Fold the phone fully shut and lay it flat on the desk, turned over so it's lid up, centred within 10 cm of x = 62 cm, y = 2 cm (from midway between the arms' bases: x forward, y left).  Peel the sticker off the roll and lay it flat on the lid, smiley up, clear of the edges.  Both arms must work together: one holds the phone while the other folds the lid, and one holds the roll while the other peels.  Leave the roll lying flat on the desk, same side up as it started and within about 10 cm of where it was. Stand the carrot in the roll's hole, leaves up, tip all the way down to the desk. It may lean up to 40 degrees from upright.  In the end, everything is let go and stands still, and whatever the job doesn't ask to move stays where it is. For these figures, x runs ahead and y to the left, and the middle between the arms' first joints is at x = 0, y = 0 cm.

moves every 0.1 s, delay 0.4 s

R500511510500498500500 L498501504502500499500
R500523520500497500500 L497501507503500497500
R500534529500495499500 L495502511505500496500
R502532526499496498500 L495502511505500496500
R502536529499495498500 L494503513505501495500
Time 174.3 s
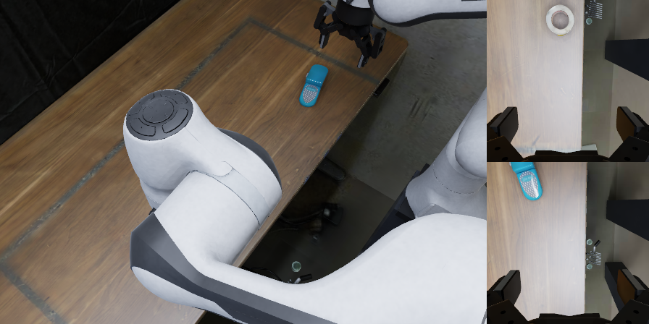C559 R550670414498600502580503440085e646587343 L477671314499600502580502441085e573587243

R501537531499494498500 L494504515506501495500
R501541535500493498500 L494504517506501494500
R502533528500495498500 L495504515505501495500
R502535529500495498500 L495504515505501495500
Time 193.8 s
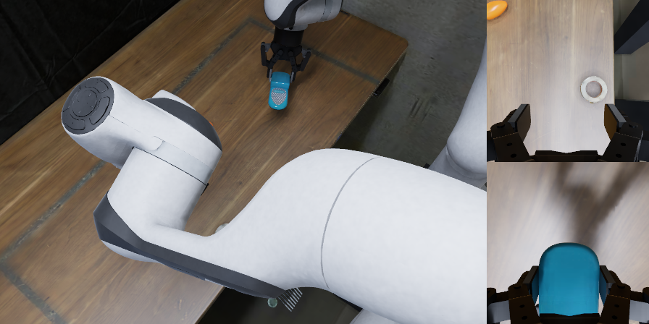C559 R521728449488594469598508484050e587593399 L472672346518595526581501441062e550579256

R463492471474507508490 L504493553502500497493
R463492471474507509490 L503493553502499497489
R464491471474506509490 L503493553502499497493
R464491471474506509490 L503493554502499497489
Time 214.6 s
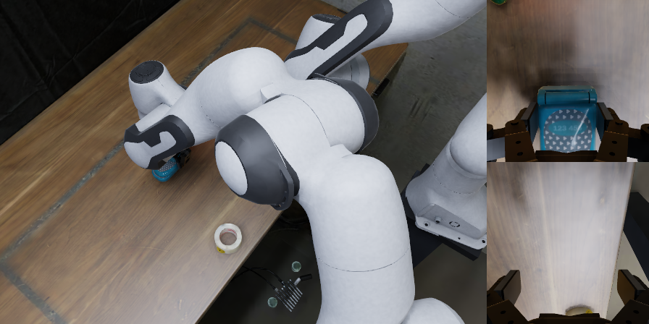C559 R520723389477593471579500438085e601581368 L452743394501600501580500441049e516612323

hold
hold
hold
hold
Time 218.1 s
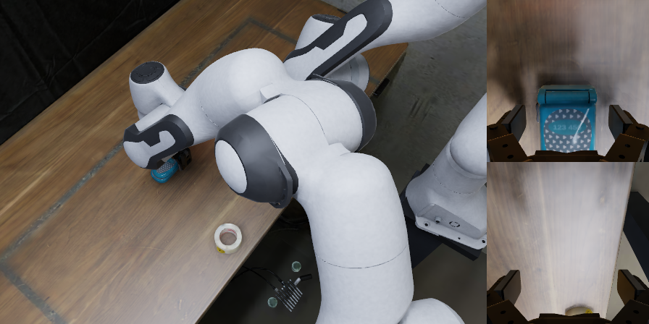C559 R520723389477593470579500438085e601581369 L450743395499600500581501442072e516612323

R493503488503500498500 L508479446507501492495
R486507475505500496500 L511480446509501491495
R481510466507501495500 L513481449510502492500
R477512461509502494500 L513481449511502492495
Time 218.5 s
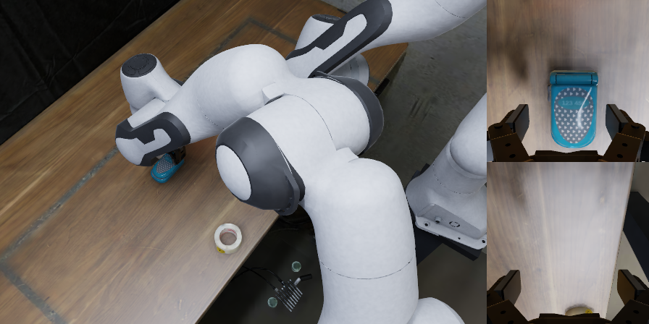C559 R520723389477593470579500438085e601581369 L447734390500600503582502443067e516606317

R475514459510502493500 L514480450511502492495
R475513462510503494500 L513480452511502493500
R474514462509503495500 L512480452511502493495
R473514462508504495500 L512479452511502493495
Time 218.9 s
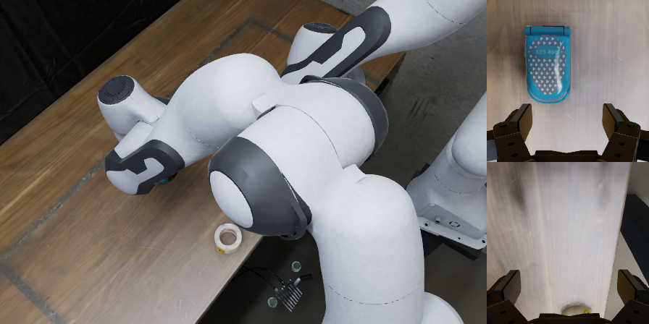C559 R516725381481595474580499439085e598581369 L446730375507599509582500443060e514599308

R473514463508504495500 L513480453511501493500
R472513462508504496500 L514479453511502492495
R471513462508504496500 L515479454511502492495
R473512464507504496500 L515480458511502493500
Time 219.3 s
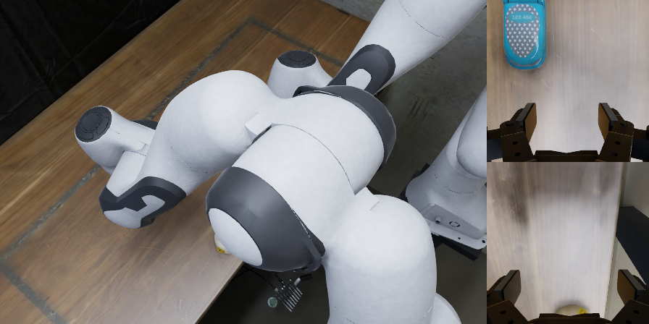C559 R510729369489598483580498440085e592583369 L445727361512598517582500443051e514593298

R479509473505503497500 L514483469509502494500
R482508477504503497500 L514484474509502495495
R484506482504503497500 L513486479508502495495
R485505483504503498500 L513487481508502496500
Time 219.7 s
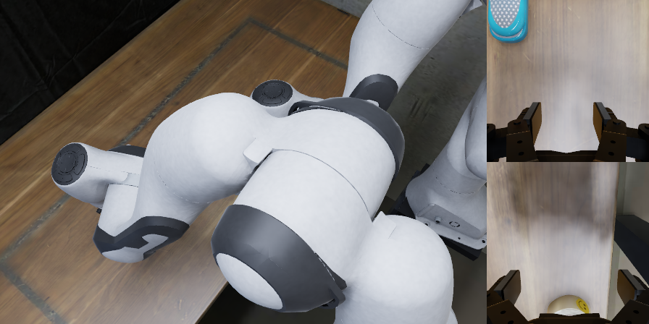C559 R503732358494599492579499439085e584586370 L445723347518595524582499443046e515589290

R486503484504502498500 L512488483507501496500
R488502485503502499500 L511489486507501496500
R490501487503502499500 L511489488507501496500
R491500489503502499500 L511490490507502497500
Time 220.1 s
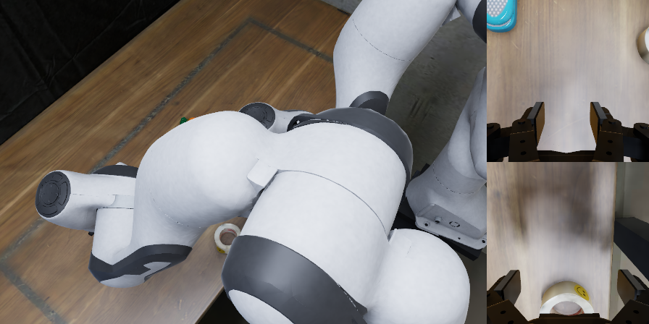C559 R499735352498600495578499438085e579589368 L445720339521594528582499443041e516587285

R491500489503502499500 L511490491506502497500
R491500489503502499500 L511490491506501497500
R491500490503502500500 L511490492506501497500
R493499492 L510491495506501498500
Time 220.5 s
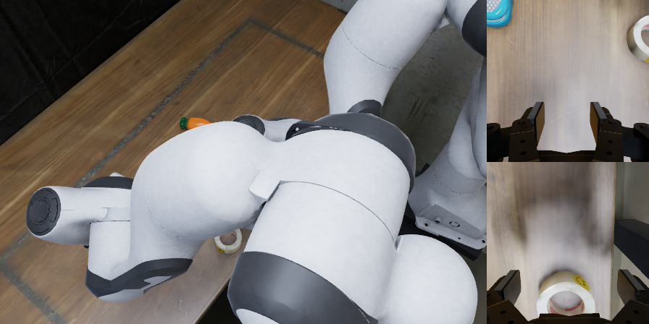C559 R497736348500600497578499438085e575591367 L445719335523593530582499443041e516586282

R495498495 L510492498506501498500
R496497496 L511493500505501498500
R497497497 L511493501505502498500
R497496497 L511493501505502498500
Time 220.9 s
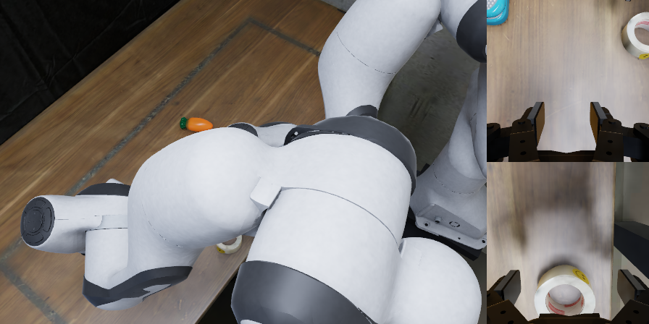C559 R496737346501600499578499438085e574592366 L446718332524592531582498443041e517586281

R497497497 L508494500504501499500
R498497498 L505495499
R499498499 L503497499
hold
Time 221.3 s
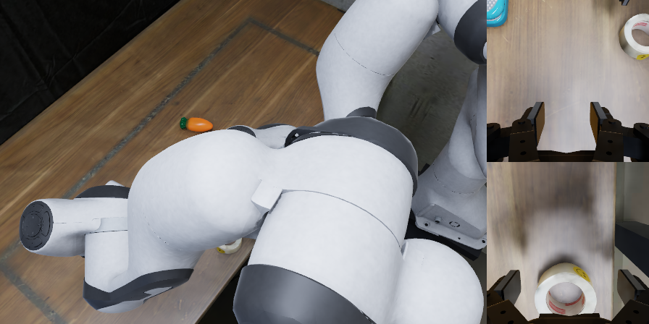C559 R495737345500600500577500437085e573592366 L447718333525591534581499442041e518585280

hold
hold
L499502500
L499502501
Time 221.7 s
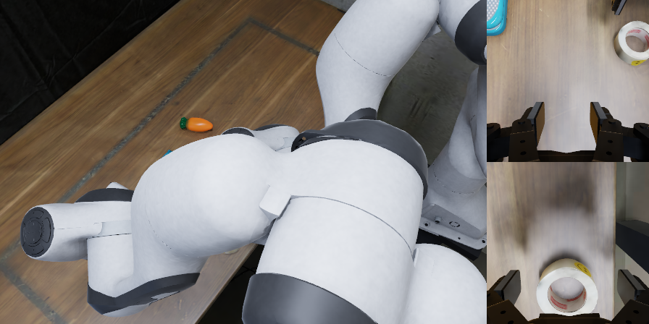C559 R494736345500600501577500436085e573592366 L448716332526590535581500442041e519585279

L499502501
L499502501
L499502501
L499502501
L499502501
L499501501
L499502501
L499501501
L499501501
L499501501
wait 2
L498500501
L498500501
R498507499499497500500 L496501487502500499500
R496514498499495500500 L495501475504500497500
R494519497499494500500 L495502467506500496500
R492522497499494500500 L495501464506500496500
R490520496499495500500 L497500474505500497500
R486520494498495501500 L500499486503501498500
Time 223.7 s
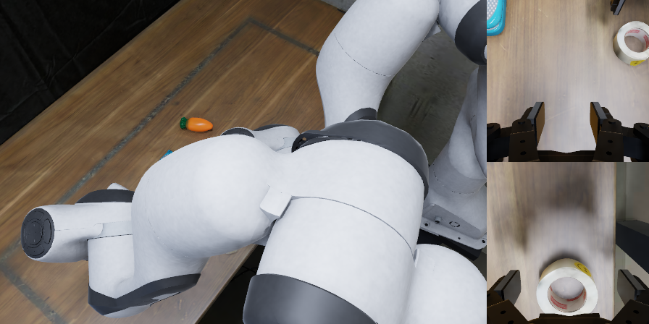C559 R495737345500600501578500437085e573592366 L448717331526590536581500442041e518585278

R484520492498496501500 L502498495
R484520491498496501500 L503498499
R485518491499496501500 L503498499
R486516490499497502500 L503498499
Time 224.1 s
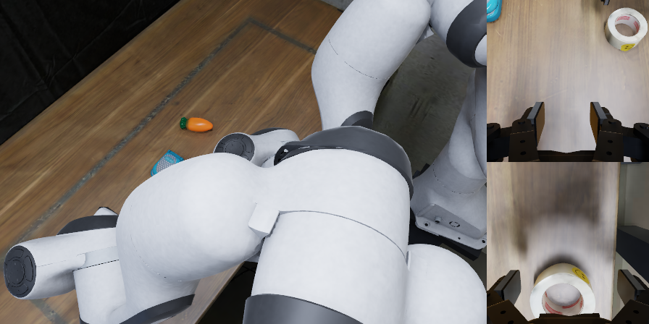C559 R495740345502600501580500440085e570594366 L446718322528587540582500443041e517585277

R487514490499498502500 L502498499
R487513490 L501498499
R487513490 L500499499
R487512492 L499499499
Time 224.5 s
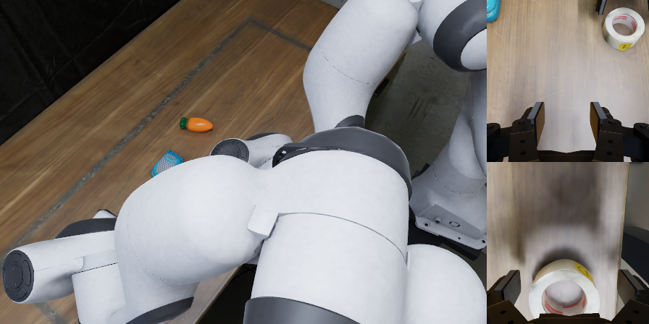C559 R493743343502600501582499443085e567596366 L447717322529587540581499442041e517585277

R488512494 L499499499
R490511496
R491510498
R491509498
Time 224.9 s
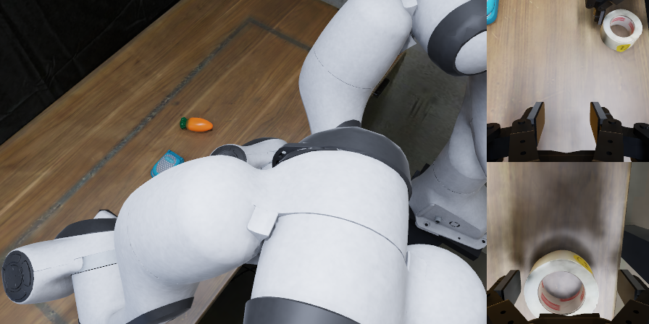C559 R492744340502600501583499444085e566597365 L447717322530587540581500441041e517585277

R491509498
R493508498
R495507498
R497504499
